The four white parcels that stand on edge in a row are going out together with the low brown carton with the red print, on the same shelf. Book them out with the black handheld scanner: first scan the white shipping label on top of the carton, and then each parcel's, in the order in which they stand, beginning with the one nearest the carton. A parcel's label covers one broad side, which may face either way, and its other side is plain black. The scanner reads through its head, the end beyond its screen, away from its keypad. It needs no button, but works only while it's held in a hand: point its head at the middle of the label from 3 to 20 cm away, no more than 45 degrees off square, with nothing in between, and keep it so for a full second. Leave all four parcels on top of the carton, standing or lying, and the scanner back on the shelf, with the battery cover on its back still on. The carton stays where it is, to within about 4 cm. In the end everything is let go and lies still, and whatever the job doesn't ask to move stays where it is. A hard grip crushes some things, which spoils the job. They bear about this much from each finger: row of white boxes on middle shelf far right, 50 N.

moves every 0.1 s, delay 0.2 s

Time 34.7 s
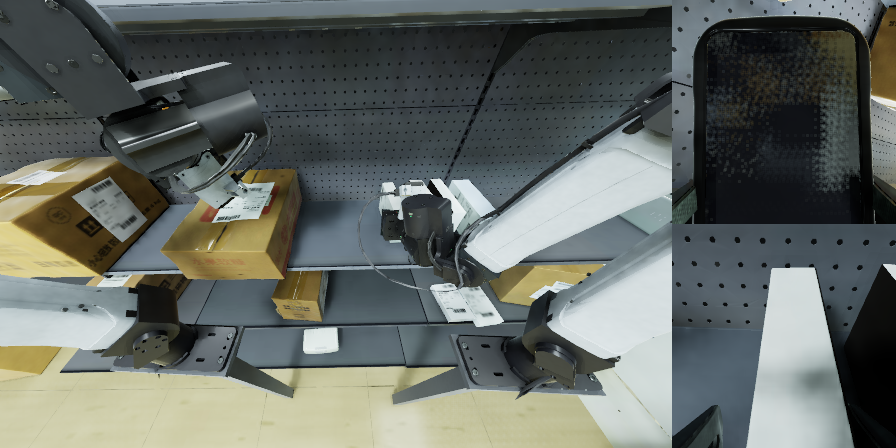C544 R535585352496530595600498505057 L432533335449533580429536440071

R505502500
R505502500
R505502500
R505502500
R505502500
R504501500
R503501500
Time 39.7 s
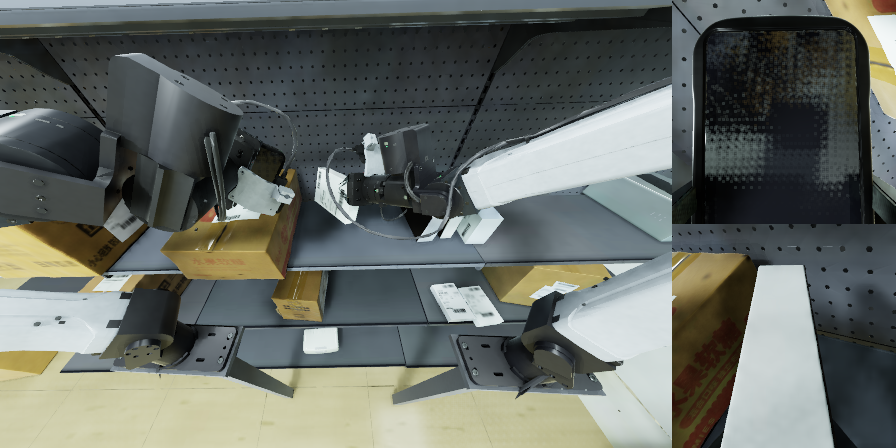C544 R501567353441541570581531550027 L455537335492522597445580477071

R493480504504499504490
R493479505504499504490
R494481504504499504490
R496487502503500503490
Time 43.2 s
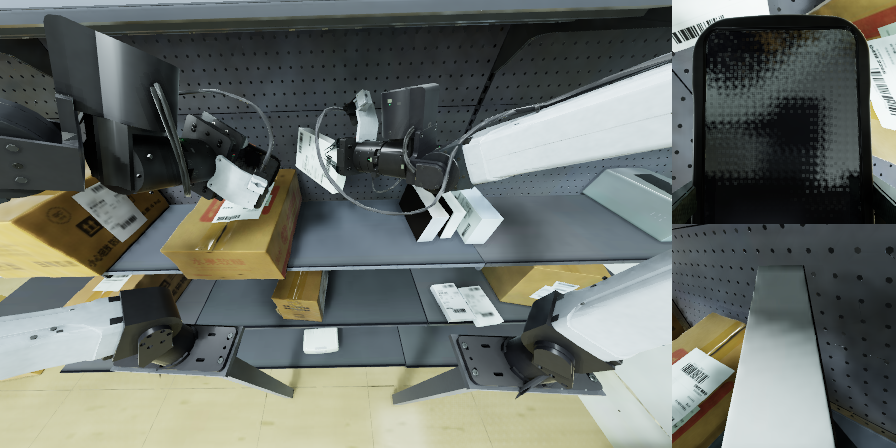C544 R490544359429520567570522568027 L447539341512538592450582472071

R469511504503486492490 L505481502515518494490
R464511503502484491490 L501474504518516492490
R456509506503482491490 L487475507518508492490
R454512505503481491490 L481477507517502494490
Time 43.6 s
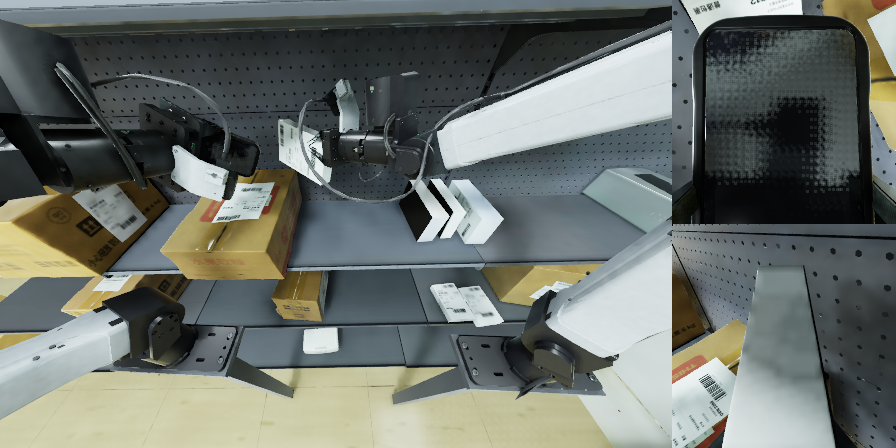C544 R483543361423519560563516576027 L441535341521530593454587483071

R454518503502480490490 L497478503515506496490
R454522501501480489490 L508483502512508498490
R453524500501479489490 L513486501510509500490
R454525500501479489490 L511490502508508500490
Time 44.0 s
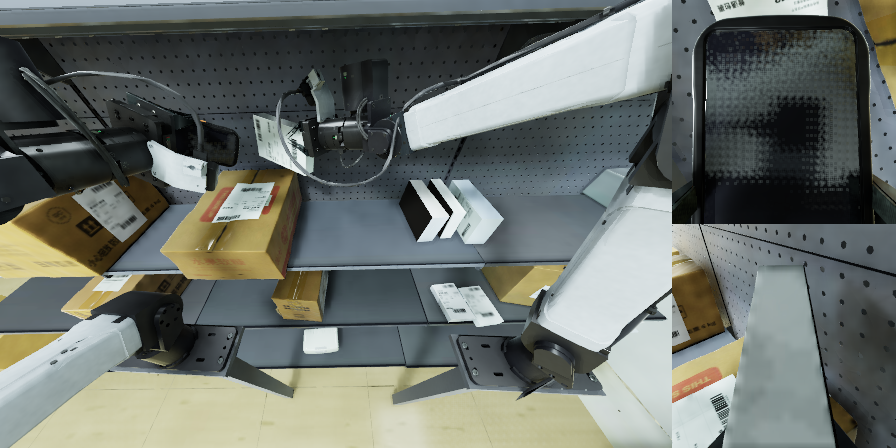C544 R468540367414520547550508586027 L433531343518519596461591489071

R455527500501479490490 L509491502508506500490
R458530500500481490490 L509492502507506501490
R469530496499485491490 L506491501507504501490
R474533496498487491490 L504489501506503500490
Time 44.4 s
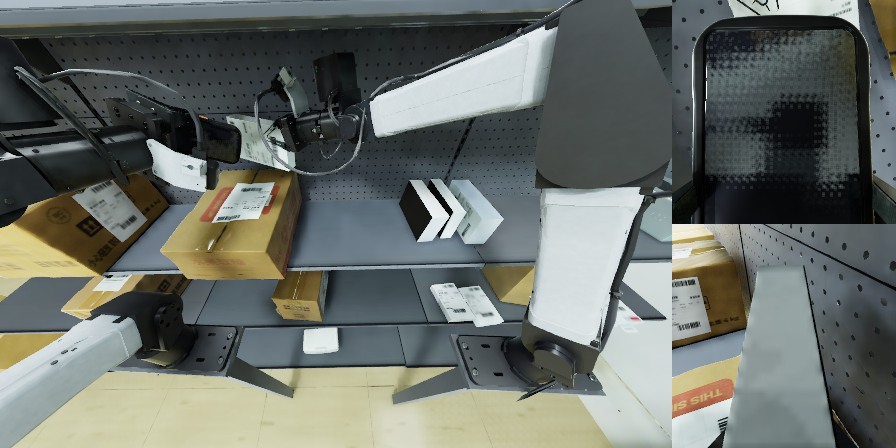C544 R455540370408522533535502594028 L435531343522518596460592492071

R478534496498489492490 L502490501505502500490
R478532499498490493490 L501493501503500500490
R483532498497492494490 L499497500
R489534496497494494490
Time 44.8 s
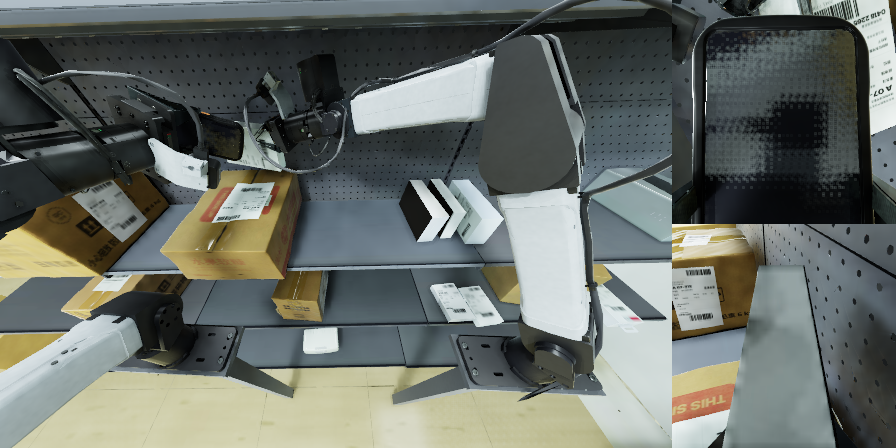C544 R449542371407525526527498596027 L436528343526512596460592499071

R493534494497496495490 L498502500
R494533495497497496490 L498502500
R494535495497497496490 L499502500
R494535496497497496490 L499502500
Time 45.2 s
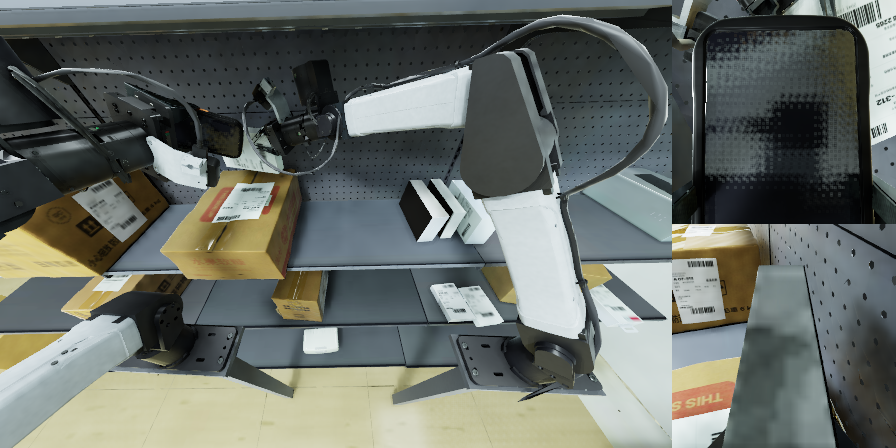C544 R447545372407527524525498597027 L436528343525512596460592499071

R496534498496498496490 L499502500
R497534500495499497490 L500502500
R498535501495499497490 L500502500
R498534500495499496490 L500502500
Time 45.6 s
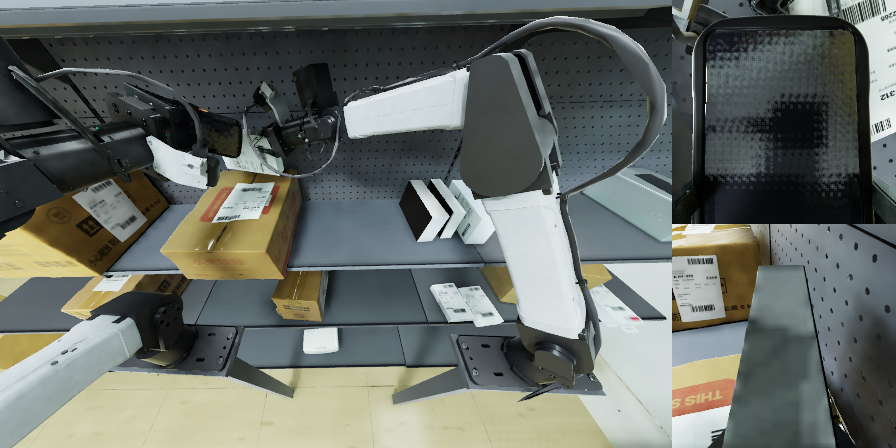C544 R447546372407527524525498597027 L436528343524512596460592499071

R498532500495499496490 L500502500
R497530500495498496490 L500502500
R498530500495499496490 L501502500
R497530500495499496490 L500502500
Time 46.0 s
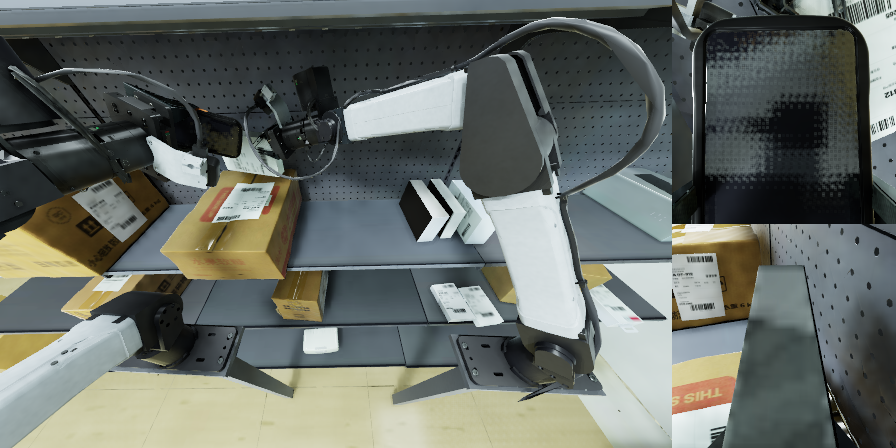C544 R447547372407527524525498597028 L435528343524512596460592499071

R497530500495499496490
R498527500496499497490
R499520499497499498490
R500508498
R500502498
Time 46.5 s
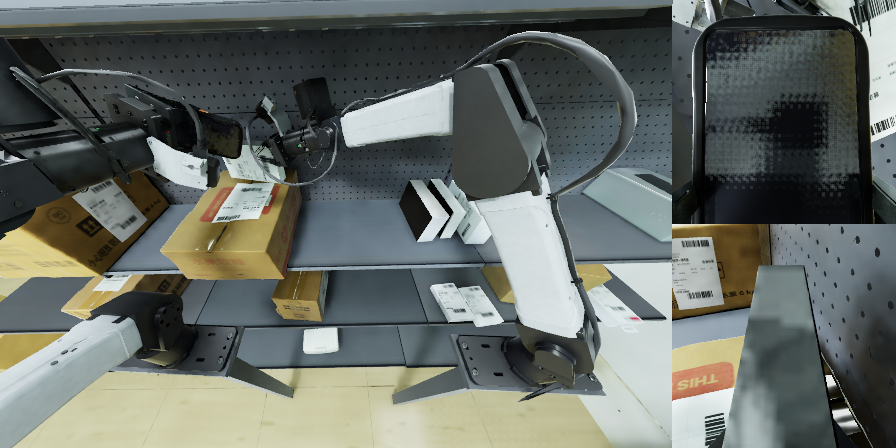C544 R447554372407530523524501597028 L435529343524513596460592498071

R500502498
R500502499
R500502499
R500502499
R500502499
R501502500
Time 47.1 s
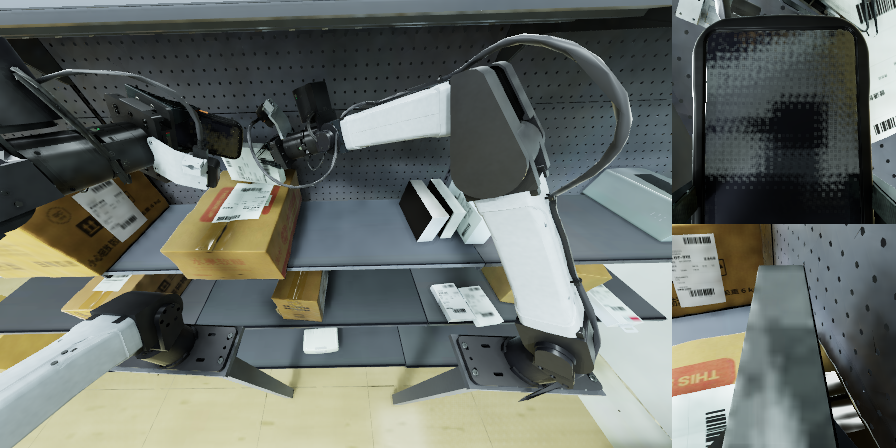C544 R447554372407530523524501597028 L435529343524513596460592498071

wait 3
R500501499499500499520
R500501500499500499520
R500501500499500499515
hold
hold
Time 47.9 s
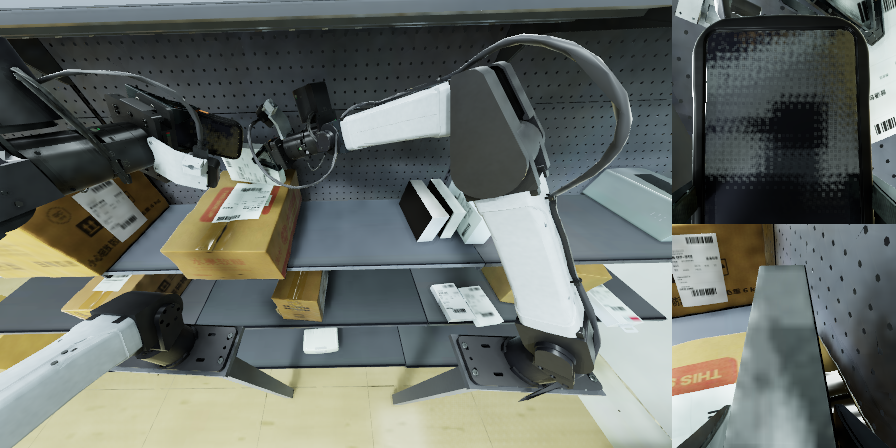C544 R447554371407530522523501597046 L435529343524513596460592498071

hold
R506488502503500505500
R511476503505500510500
R521475498506500514500
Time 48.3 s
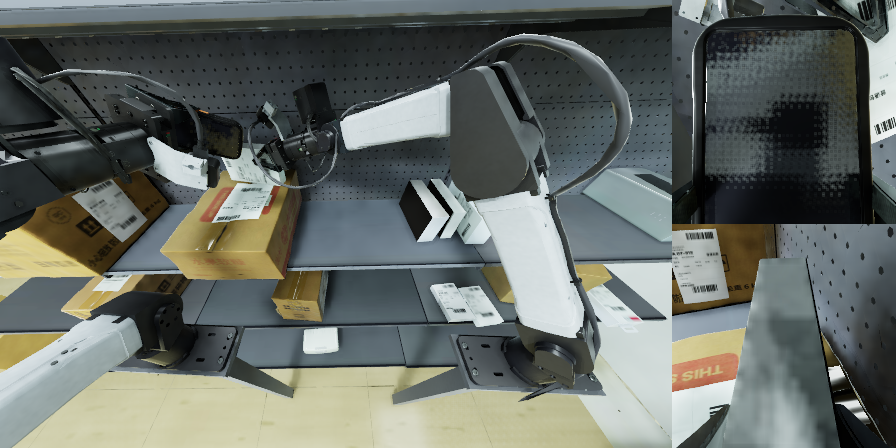C544 R447555371407531521523502597046 L435529343524513596460592498071

R532470494508500518500
R540465492509500519500
R542460492511500520500
R529458493511500516500
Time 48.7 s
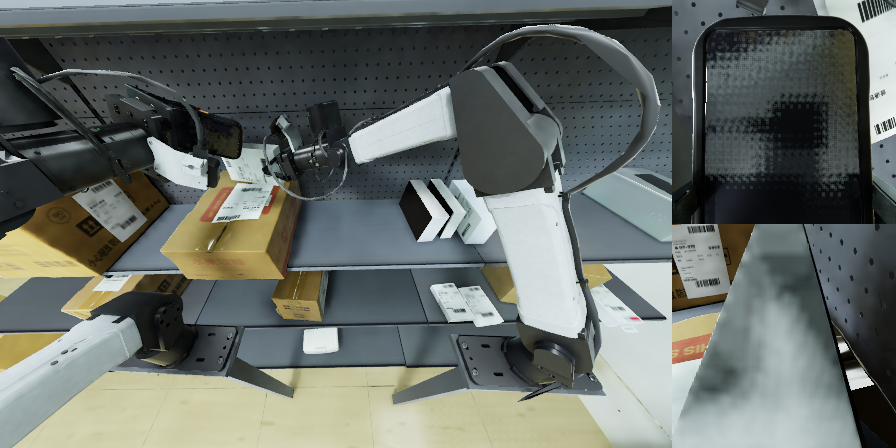C544 R455561369406525521524506597046 L435529343524513596460592498071

R530466494509504510500
R533474495506508505500
R530479496504508503500
R533481497503513502500
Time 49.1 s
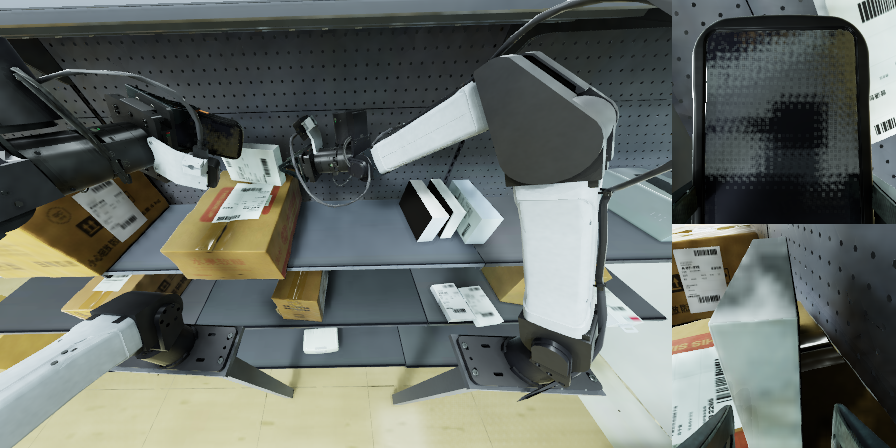C544 R465559367405517524526506596046 L436529343524513596460592498071

R538485498501517500500
R532487497501515500500
R533487497500515499513
R537492496499517498513
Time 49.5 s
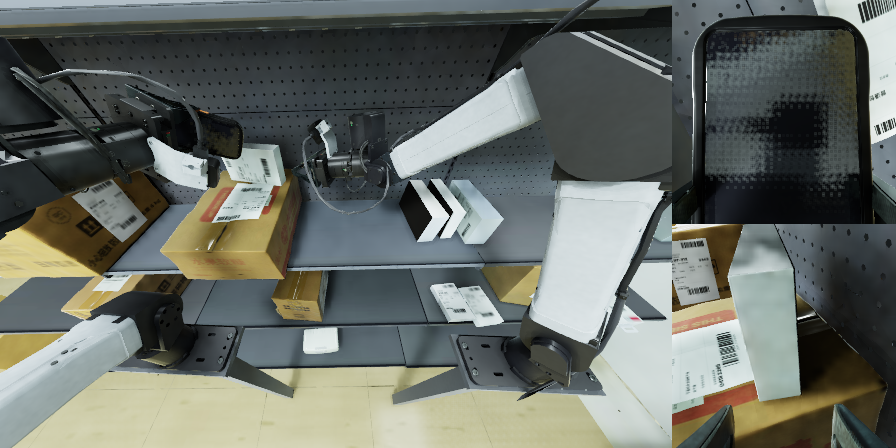C544 R474560364408521534536508593046 L436529343524513596460592498071

R533496496498514498508
R536499495498515498500
R538500496498517497500
R532500496498514498500
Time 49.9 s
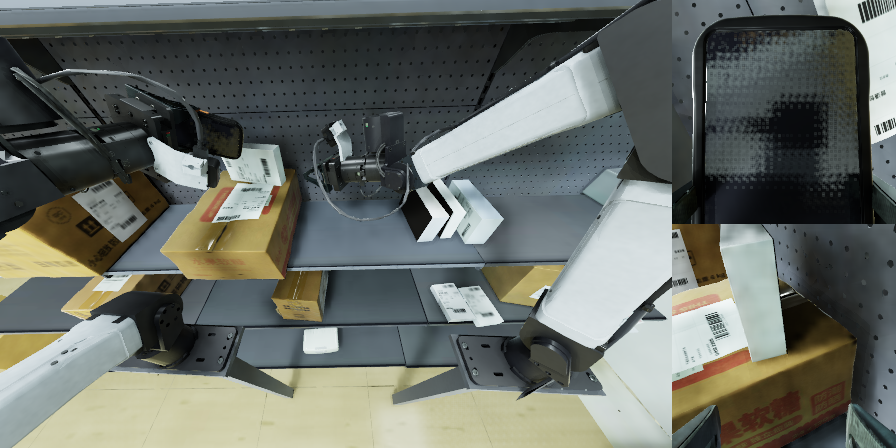C544 R482560362413524543546509589059 L436529343524513596460592498071

R535496495499515498500
R538495494499516498500
R547501490497518496500
R550500490496519496500
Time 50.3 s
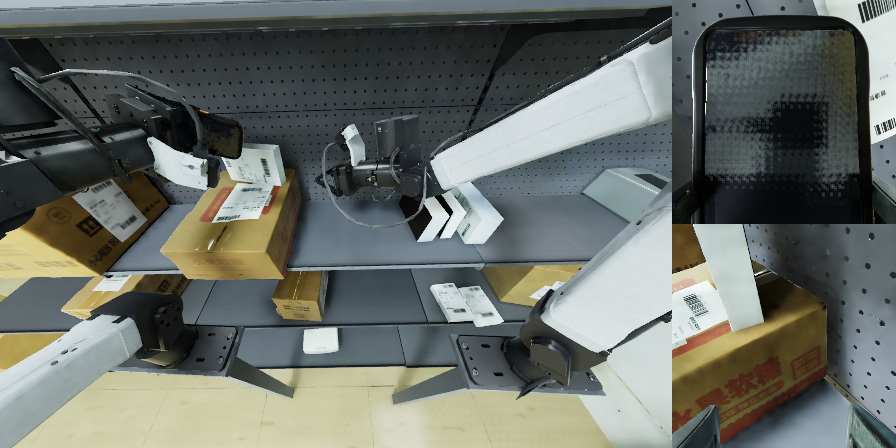C544 R492563359421531553558511581060 L436529343524513596460592498071

R550501490496520496500
R550505489496520496500
R550508488495521495500
R551509489495521495500
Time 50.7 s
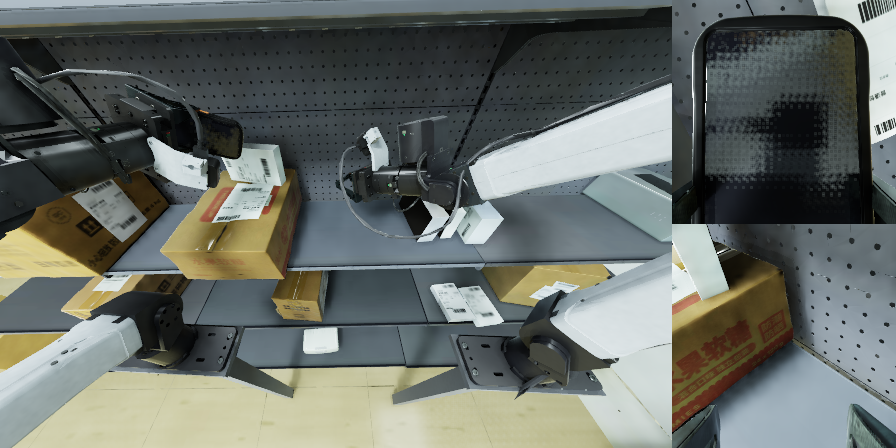C544 R506564354432536563571511570060 L436529343524513596460592498071

R552508489495521495500
R553509488495521495500
R552511487494520494500
R552512486493520494500
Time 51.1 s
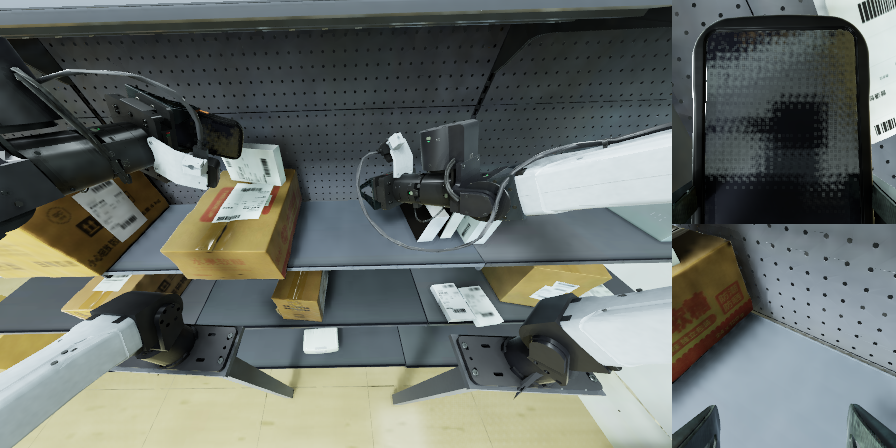C544 R519566350446543572582511556060 L436529343524513596460592498071

R552513485493520494500
R552514484493520494500
R552516483492520494500
R551516483492520494500
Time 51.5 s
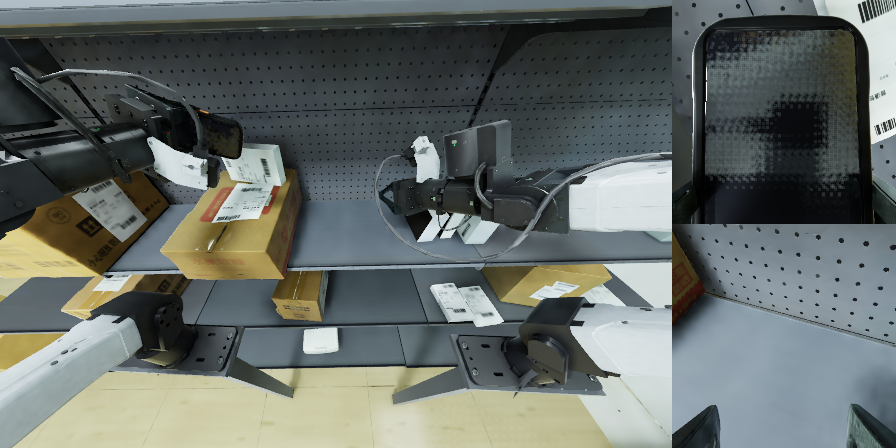C544 R533568346460549578591510540060 L436529343524513596460592498071

R550516483492519494500
R546516483492517495500
R538514486493514495500
R532513488494512496500
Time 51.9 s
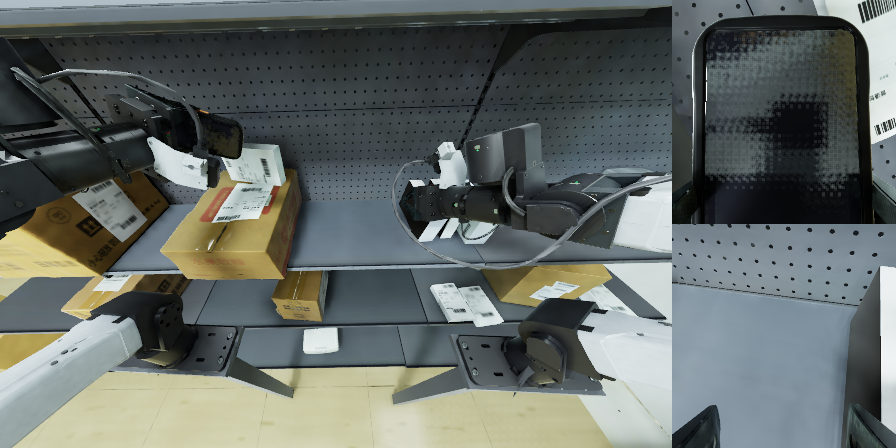C544 R546570341476556579597509523060 L436529343524513596460592498071

R528512489495510496500
R526510490496509497500
R522507491498508497500
R519506493498507497500
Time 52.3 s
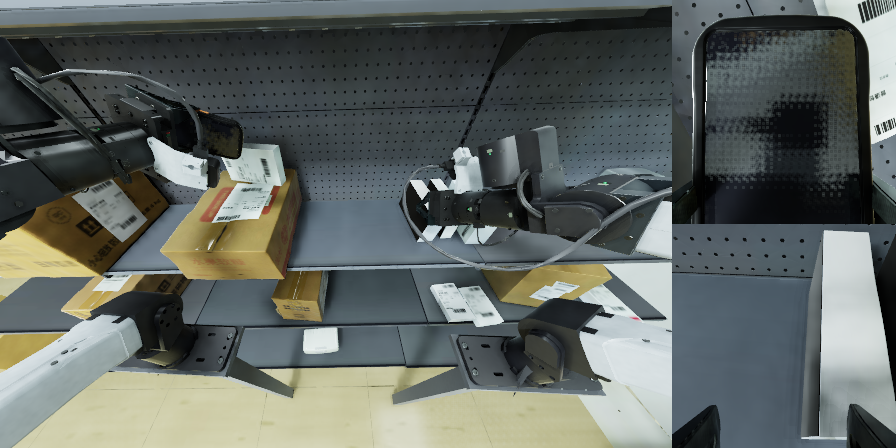C544 R553573339484561578599508514060 L436529343524513596460592498071

R515505494499506497500
R515505495499506498500
R515503495499505498500
R516503494499505498500
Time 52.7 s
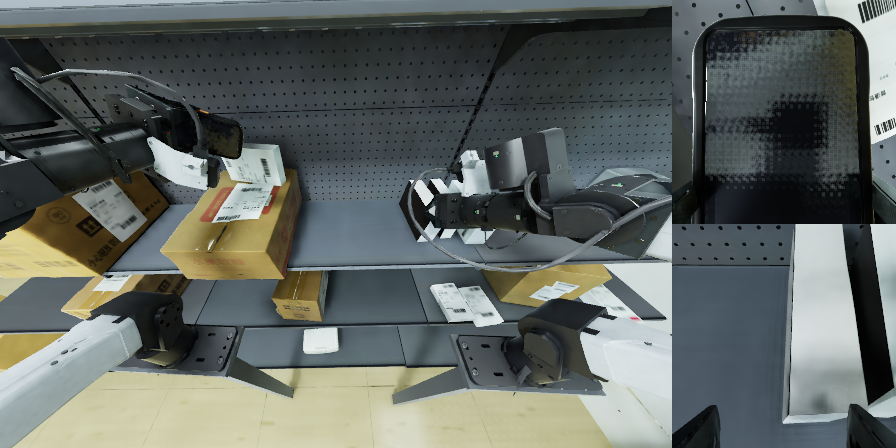C544 R557574337488563577599507510060 L436529343524513596460592498071

R514503494500504498500
R509502495500502498500
R507502497
R505503497
